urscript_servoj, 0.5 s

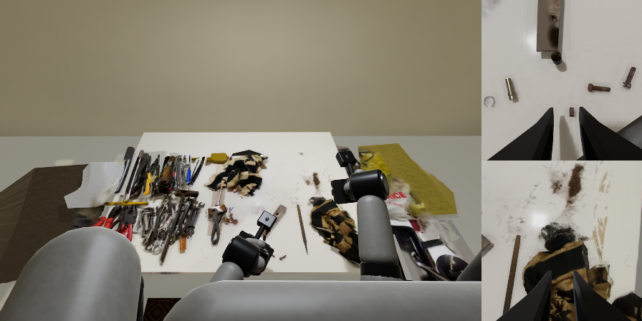R joints 17 1 3 -124 -42 70 -45, 511 -233 141, 53 8 -84, 14 -99 0, 19. L joints 28 16 -30 -120 -19 60 -10, 371 13 40, 40 -25 -88, -55 -84 -1, 22. Torso joints 327. Base. Camera 64 61 738, 70 1 -71, 1 -100 0
servoj([0.3024, 0.0098, 0.0506, -2.1694, -0.7292, 1.2182, -0.7811]) # right
rq_move(202) # right
servoj([0.4855, 0.2840, -0.5314, -2.0972, -0.3283, 1.0559, -0.1776]) # left
rq_move(191) # left
set_torso([0.327])
set_base([0.000, 0.000, 0.0000])

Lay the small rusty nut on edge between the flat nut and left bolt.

rq_move(200) # right
servoj([0.5172, 0.3023, -0.5314, -2.2316, -0.3278, 1.1199, -0.1538]) # left
rq_move(188) # left
set_base([0.000, 0.000, -0.0003])
